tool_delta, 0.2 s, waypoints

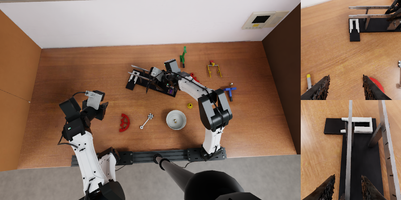R 22 863 403, -65 72 24, 35 0 94, 31. L -229 729 229, 28 67 69, 93 0 -37, 39. Camera 949, 0 95 31, 100 0 0

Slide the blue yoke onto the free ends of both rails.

R500500484500501500501 L499500500500500499501
